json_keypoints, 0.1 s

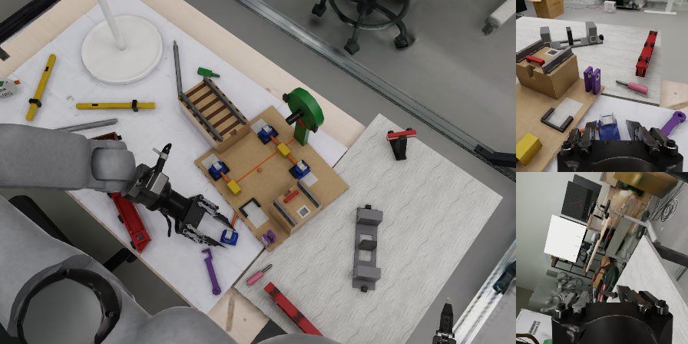R 377 -173 145, 91 39 -11, 4 -37 -93, 33. L 238 246 22, 22 -76 -61, -96 -28 0, 42. Camera 91 35 1016, 29 24 -93, 64 -77 0
{"right": {"points": [267.7, -220.0, 158.6, 376.2, -163.3, 169.6, 378.4, -182.8, 120.3]}, "left": {"points": [211.6, 337.1, 95.2, 208.1, 236.8, 22.4, 267.9, 254.3, 22.1]}}

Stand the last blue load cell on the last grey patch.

{"right": {"points": [267.8, -220.1, 158.6, 376.2, -163.1, 169.9, 378.5, -182.9, 120.1]}, "left": {"points": [218.8, 322.5, 119.6, 213.7, 232.4, 34.5, 273.9, 251.1, 34.4]}}
